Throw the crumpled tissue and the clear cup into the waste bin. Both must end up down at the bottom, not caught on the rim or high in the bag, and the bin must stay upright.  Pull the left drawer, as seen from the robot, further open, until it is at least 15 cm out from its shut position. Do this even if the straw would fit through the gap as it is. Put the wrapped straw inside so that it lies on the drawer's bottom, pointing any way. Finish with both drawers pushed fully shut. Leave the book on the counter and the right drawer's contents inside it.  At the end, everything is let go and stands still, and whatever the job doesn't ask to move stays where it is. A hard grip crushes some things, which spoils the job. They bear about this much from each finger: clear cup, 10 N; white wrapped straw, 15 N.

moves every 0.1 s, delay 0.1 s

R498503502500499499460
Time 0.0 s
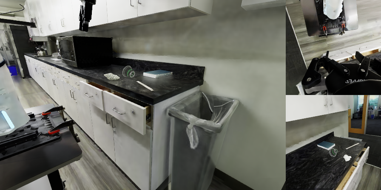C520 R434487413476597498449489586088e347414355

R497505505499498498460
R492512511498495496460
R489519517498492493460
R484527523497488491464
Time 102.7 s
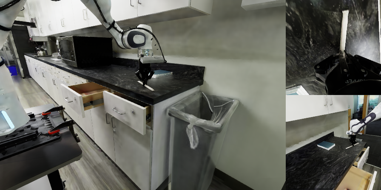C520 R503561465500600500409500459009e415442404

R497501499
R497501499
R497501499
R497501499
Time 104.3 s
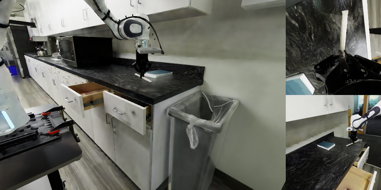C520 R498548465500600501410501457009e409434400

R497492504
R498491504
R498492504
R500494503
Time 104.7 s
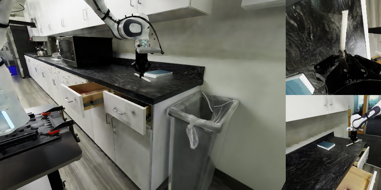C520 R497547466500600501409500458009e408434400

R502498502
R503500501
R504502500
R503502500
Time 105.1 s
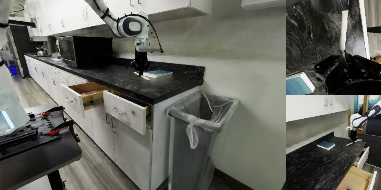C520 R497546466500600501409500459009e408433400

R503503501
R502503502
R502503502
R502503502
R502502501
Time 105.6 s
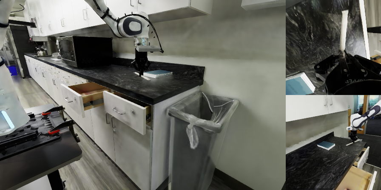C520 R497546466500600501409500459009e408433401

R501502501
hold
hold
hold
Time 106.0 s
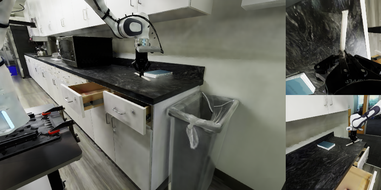C520 R498547466499600501409500459009e408434401

hold
R496499501
R492500502
R482500505500498500500
R473501507
R460501509500497500500
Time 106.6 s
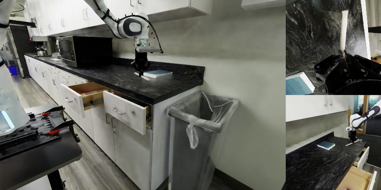C520 R496547468499600501409500458009e408434401

R451501509500496500500
R446499509500496499500
R445497508501496498500
R445497506501496497500
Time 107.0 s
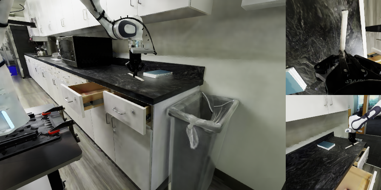C520 R483549474497600500412497453009e403431403

R446497504501496497500
R446497503501496497500
R447497503501496497500
R448498503500496497500
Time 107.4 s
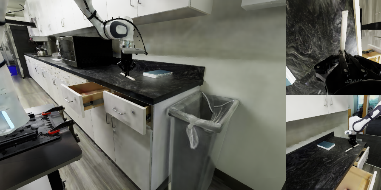C520 R469549478497600500414497450009e398427402

R448498504500496497500
R448498504500496496500
R449498504501496496500
R450498503501495496500
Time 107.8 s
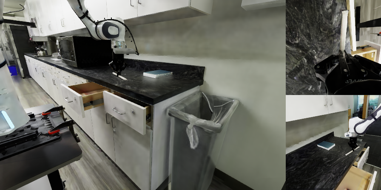C520 R454550483496600500416497446009e392425402

R450498503501495496500
R451499503501495496500
R451499503500495496500
R451499503500495496500
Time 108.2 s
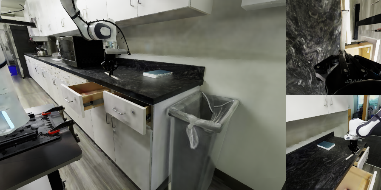C520 R440550487496600500418496443009e388423402

R453499504501495496500
R453499504501495496500
R454499504501495495500
R454499504501495495500
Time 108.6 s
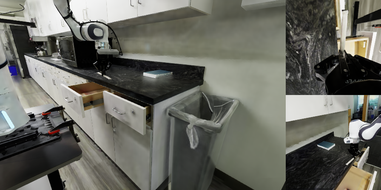C520 R425551492496600499421496439009e383421402

R454499504501495495500
R454499504501495496500
R455499504501495496500
R456499505502495496500
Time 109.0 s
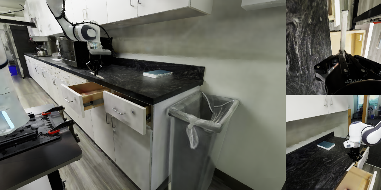C520 R411552496496600499424496435009e380421403

R456499505502495496500
R456499505502495496500
R457500505502496496500
R458501505502496496500
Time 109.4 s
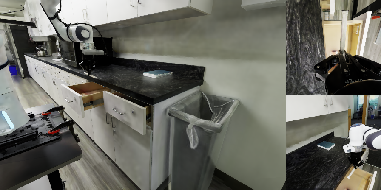C520 R397552500496600499427496432009e377421404

R464508504502496496500
R470515502502496496500
R482530500501497496500
R490542499501498497500
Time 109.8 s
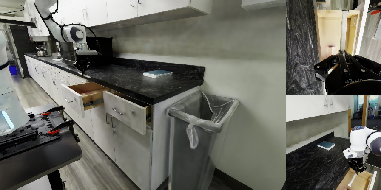C520 R386554502498600499429497430009e375422407

R496548498501499498500
R499552498
R501553499
R500552499502499498500
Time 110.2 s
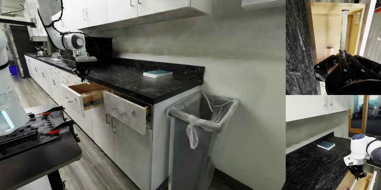C520 R385568502498600498429497430009e378427414

R499551500502499498500
R498549502503499498500
R498545503503499498500
R498534505502498498500
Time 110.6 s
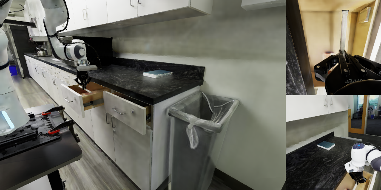C520 R386583501498600498429498430009e381433421

R498528505
R499523506502499499500
R499519506503499499500
R499516505503499499500
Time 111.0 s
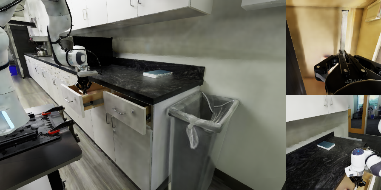C520 R386591501498600498429497430009e383438426

R498513504503499499500
R498511504503499499500
R497510504503499499500
R497509504502498499500
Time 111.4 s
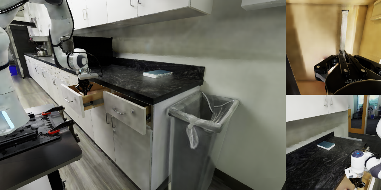C520 R386595501498600498429497430009e383441429

R497509503502498499500
R497508503502499499500
R498506503503499498500
R498504503503499498500
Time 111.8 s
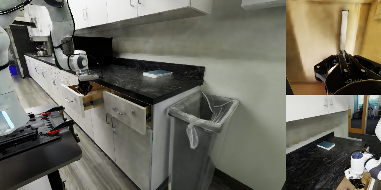C520 R386598501498600498429497430009e384443430

R497502503503499499511
R496500503502498499511
R497500503502498499509
R497499503
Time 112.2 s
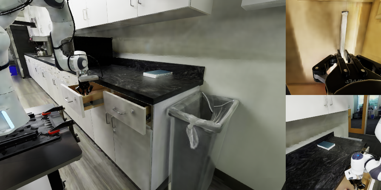C520 R386598501499600498429498429021e383443431

R497500502
R497500500
R498500499
R498500498
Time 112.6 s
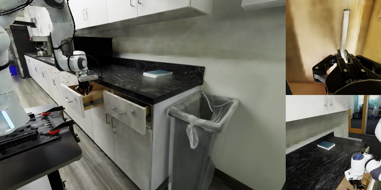C520 R385598502500600500430500429020e383443431

R499500498
R499499498
R499499498
R499499498
R499499498
R500499498
hold
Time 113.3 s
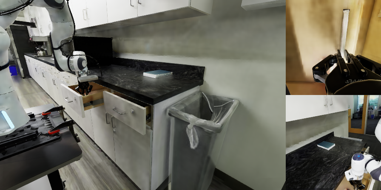C520 R385599502500600500430500429020e383443431

hold
hold
R500498500
R500498500
hold
R500498500
R500498500
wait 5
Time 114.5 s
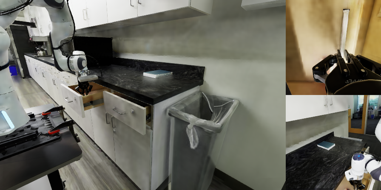C520 R385598502500600500430500429020e383442430

hold
R501494498500501500500
R501487498
R502471495501505499500
R502457492502509497500
R503441485503515495500
R503429479504519494500
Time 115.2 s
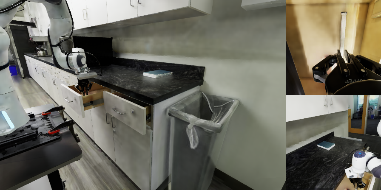C520 R386590502502600503425503434020e381436425

R503431470504523493540
R502437463505525492540
R501454455505526491540
R500469451505526491540
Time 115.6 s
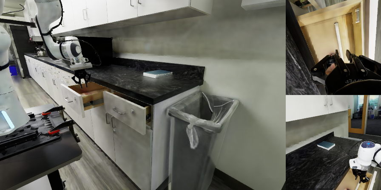C520 R388572495510599507412512454042e374424412

R499482448506526491540
R499490449507525492536
R499493451508525492526
R499494452508525493517
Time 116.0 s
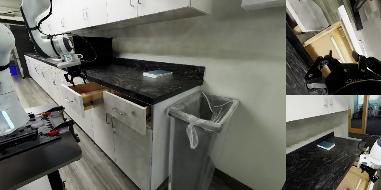C520 R388568479522597508405523479081e368418400

R499493454508525493507
R499492455509525492500
R501491455508526492500
R503491455508526491500
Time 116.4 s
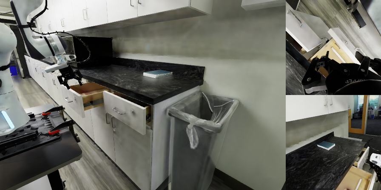C520 R387568464531595508405530506088e367415392

R505492457507525490500
R506493459507525490500
R508501465507523490500
R509509472507522491500
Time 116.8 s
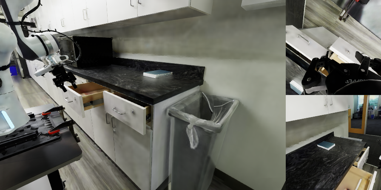C520 R388568449539592504413536533088e365413386

R513522482506520491500
R516531490505518492500
R517536497503515493500
R516535502501512494500
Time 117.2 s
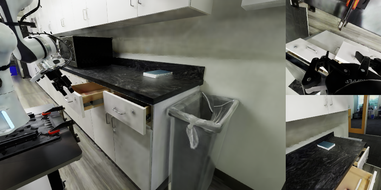C520 R390574441546589503423539551088e366414389

R516533507501510495500
R515530509501508496500
R515526510500507496500
R514523509500506496500
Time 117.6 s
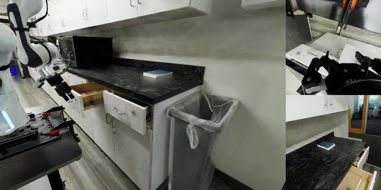C520 R392581440549587500430539559088e367417400

R514520510500505496500
R512515510500503497500
R512514510500502497500
R512513509500502497500
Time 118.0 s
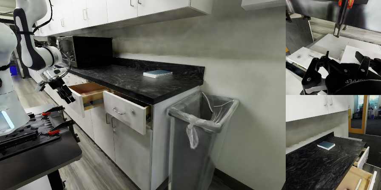C520 R393585440550587498433540563088e368420405

R513514509500502496500
R513514508500502496500
R512512509499501497500
R510510509
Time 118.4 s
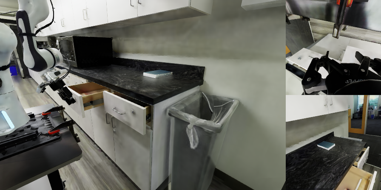C520 R394587439550586497435540565088e368421408

R510508510
R509506510
R509505510
R509505509
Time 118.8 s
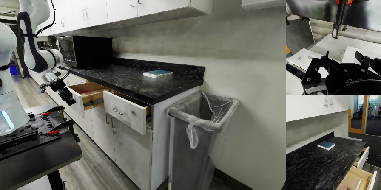C520 R395587440551586497435541565088e369422410

R508505508
R506505505
R503503503
R501501501
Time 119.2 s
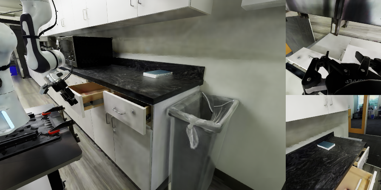C520 R397589442552585496436542565088e369423412

hold
R499498500
R499497500
R499497500
R499497500
R499497499
R499497499
R500497499
R500497499
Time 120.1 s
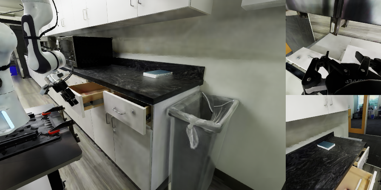C520 R397589442552585496436542564088e369424413

R500498499
R500498499
R500498498
R500499498
hold
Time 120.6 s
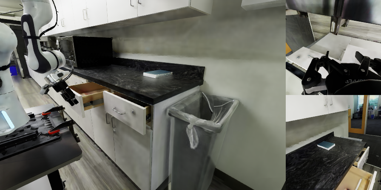C520 R397589442552585496436542564088e369424412

hold
R502500502
R505500505
R510500510
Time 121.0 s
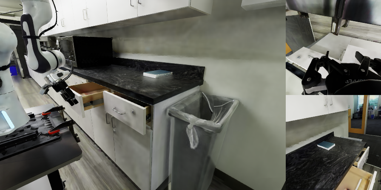C520 R397588442552585496436542564088e369423412

R514501515
R519502522501500499500
R522503526502500499500
R528504531503499498500
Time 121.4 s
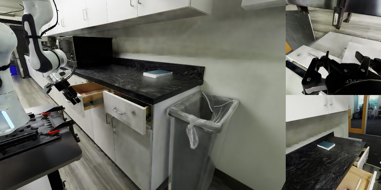C520 R401587446554584498436542564088e369423412

R533507535504498496500
R540507542506498495500
R545507548508499494500
R548507550509500493500
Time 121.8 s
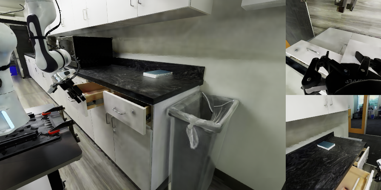C520 R406587451556583502434543562088e371425413

R548508551509500493500
R548508550509500493500
R546509550509499493500
R544510548508499493500
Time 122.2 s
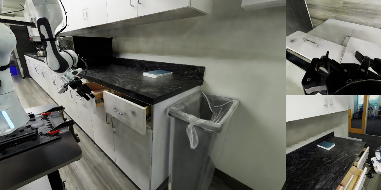C520 R419586464562578511435543563088e374428418

R540511543508499494500
R536511539508500494500
R532512535508500495500
R528512532508499495500
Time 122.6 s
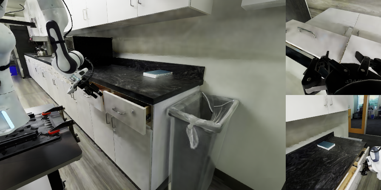C520 R428585473566573518436543563088e376431421

R527512530508499495500
R526512530508499495500
R527511531507499495500
R528511532507499495500
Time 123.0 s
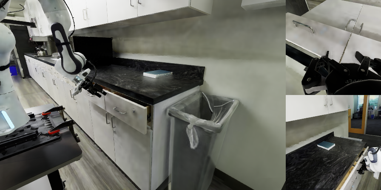C520 R432585477569569523436543564088e377434424

R527511531506499496500
R525511529505500497500
R522511526504500498500
R519511523503501499500
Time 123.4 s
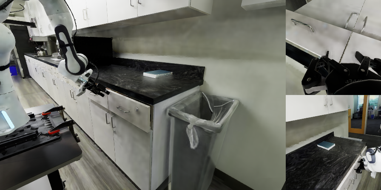C520 R437585482571565526437543564088e378436426

R518511522
R517511521
R517511521
R517511521
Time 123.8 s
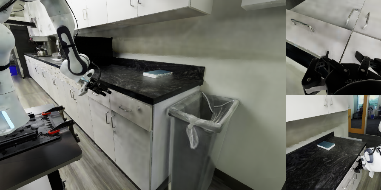C520 R440585484572564527437543565088e379437427

R517511521
R517511521
R515511519
R517510520
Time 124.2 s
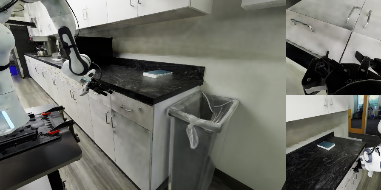C520 R441585485572564527437543565088e379438427

R518510522502500501500
R519510523502499501500
R519510523502497501500
R520510524502496500500
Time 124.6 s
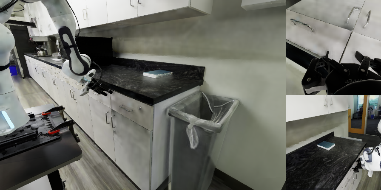C520 R441586486571564528436543564088e380438427

R520510524502496500500
R520509524502497500500
R520509524502497500500
R520508524502497500500
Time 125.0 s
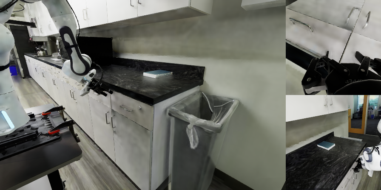C520 R441586486570565529435543562088e380438427

R520508524503497499500
R520508524503498499500
R520507525503498499500
R521507525
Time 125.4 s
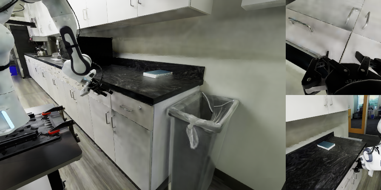C520 R441586485570565530434542562088e380438427

R521507525
R520507525
R521507524
R517505521
R514503518
R506496509
R499490501
R490483491
